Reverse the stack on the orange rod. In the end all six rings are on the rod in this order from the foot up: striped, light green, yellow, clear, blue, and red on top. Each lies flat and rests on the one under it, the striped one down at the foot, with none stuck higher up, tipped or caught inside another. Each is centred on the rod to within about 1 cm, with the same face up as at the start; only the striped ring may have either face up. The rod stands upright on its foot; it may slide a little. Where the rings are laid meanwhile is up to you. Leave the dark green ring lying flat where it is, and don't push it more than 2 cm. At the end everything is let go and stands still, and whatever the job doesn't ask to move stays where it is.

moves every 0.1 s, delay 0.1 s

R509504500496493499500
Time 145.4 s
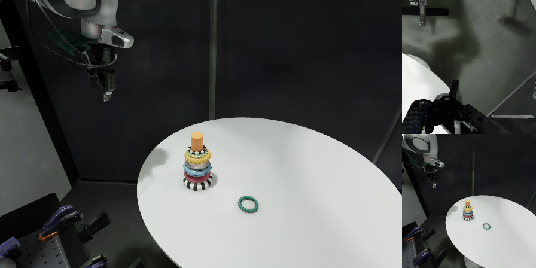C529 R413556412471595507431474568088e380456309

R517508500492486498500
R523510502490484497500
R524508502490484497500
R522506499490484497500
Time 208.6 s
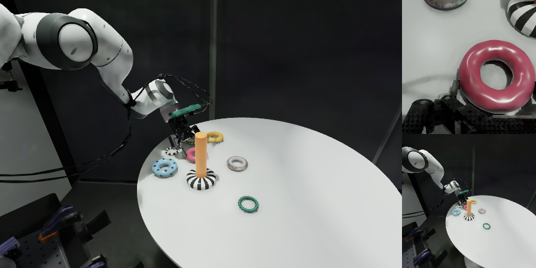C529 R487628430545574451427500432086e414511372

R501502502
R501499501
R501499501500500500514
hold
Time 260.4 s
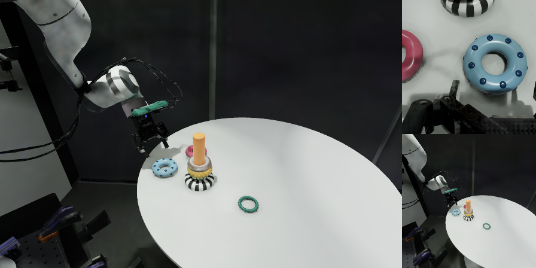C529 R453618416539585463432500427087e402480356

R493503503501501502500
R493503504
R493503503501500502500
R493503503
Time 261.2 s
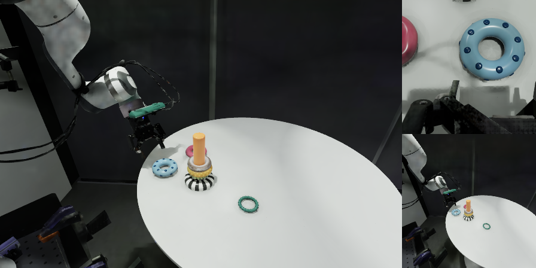C529 R449620418536586464431499427087e403481358

hold
R504510496
R507519492
R510523492501501500500
R509515493
R508507494
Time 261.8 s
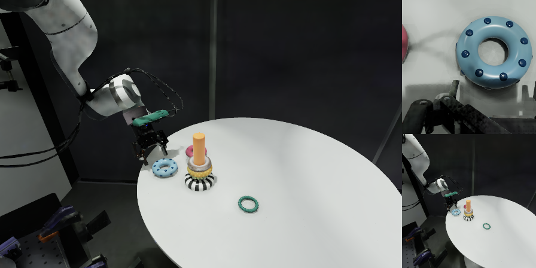C529 R452627415535587464430499428087e404483359

R506505493
R506506494
R505505495
R505504497
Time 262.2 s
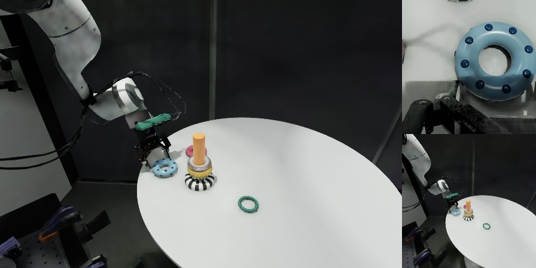C529 R455629412536586464430499428087e406484359

R505502496
R505501495
R504500496
R502500498
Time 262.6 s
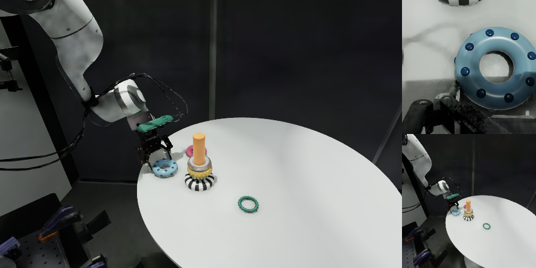C529 R456630411536586464430499428087e406484359

hold
R500499499500499500489
R500499499500499500489
R500499499500500500490
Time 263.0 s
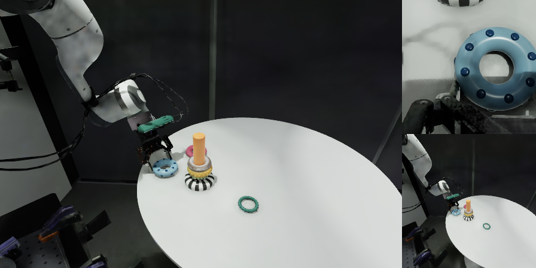C529 R456630411536586465431499428087e406484359

hold
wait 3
R501482499
R502465499
R504447497
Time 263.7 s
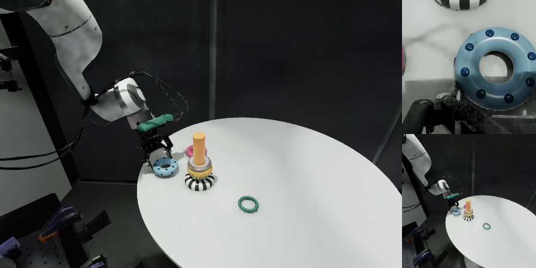C529 R457620411536586465431500428087e404479354

R505445495
R509446493
R511445493
R513445492
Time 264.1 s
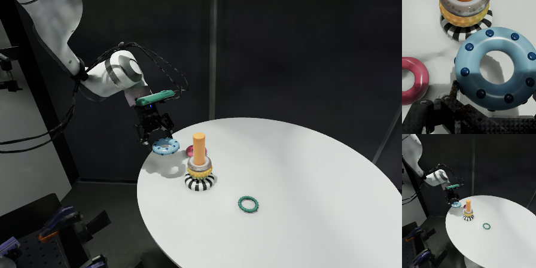C529 R461599409536586465431500428087e400470344

R515447492
R526458487
R535468484
R538485483
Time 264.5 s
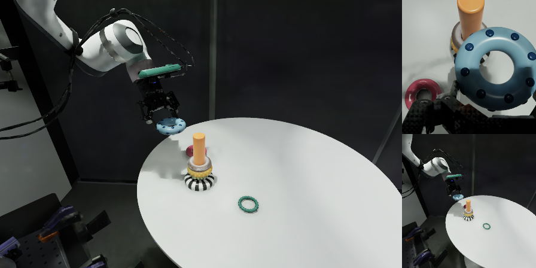C529 R472580404536586465431499428087e398465335

R531495487
R522501491
R518501494
R516500496
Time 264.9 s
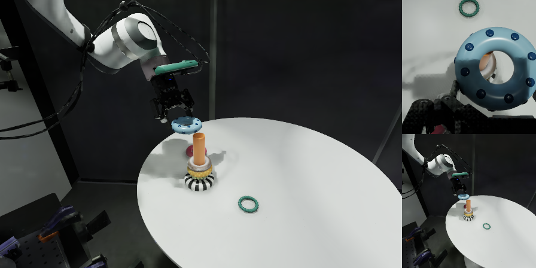C529 R482579399535587465430499428086e400464333

R513501497
R512502497
R510501497
R509501498
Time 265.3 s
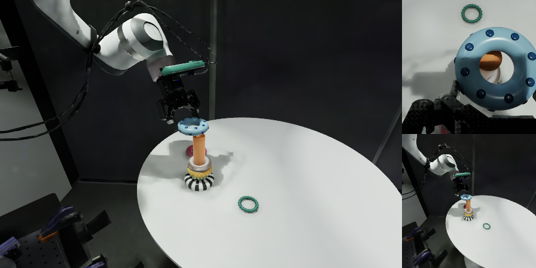C529 R487579397535587465430499428086e402465333

R508501498
R508502498
R509501498
R507501499
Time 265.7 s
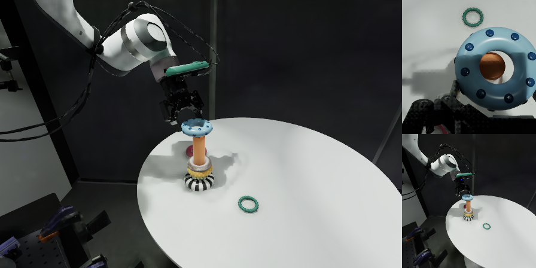C529 R489579396535587465430499428086e403465333

R504500501
R502500501
R502500501
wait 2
R500505501
R499509500
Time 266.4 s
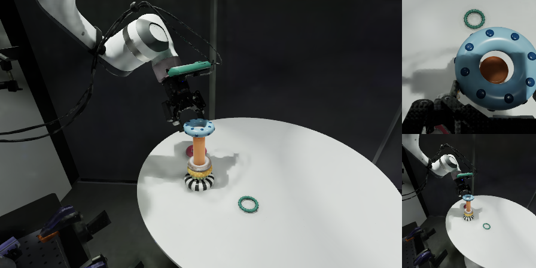C529 R490580396535587464431499428086e404466334

R499518500
R500524500
R500531500
R500532500
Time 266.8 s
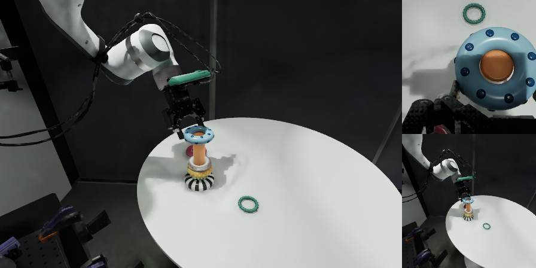C529 R490589396535586464431499428086e406468337

R500529500
R500516500
R500512501
R500511501
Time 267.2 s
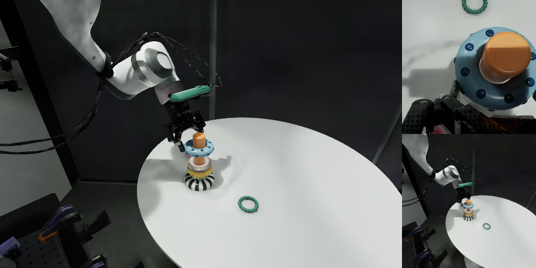C529 R490598396535587464431499428086e409471341

R499515500
R500513500
R501508500
R500507501
